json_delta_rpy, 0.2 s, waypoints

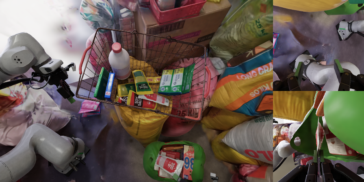R 243 -273 288, 4 89 -45, 5 -45 -89, 8. L 228 356 404, -12 -62 -78, -33 -72 62, 69. Camera 184 -80 1122, 34 25 -91, 59 -81 0

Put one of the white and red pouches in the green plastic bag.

{"right": {"position": {"x": 7.0, "y": -4.9, "z": 2.5}, "rotation": {"roll": 0.3, "pitch": 0.5, "yaw": -0.1}, "grip": 0.04}, "left": {"position": {"x": 0.6, "y": 3.2, "z": 38.7}, "rotation": {"roll": 4.4, "pitch": -4.1, "yaw": 0.9}}}
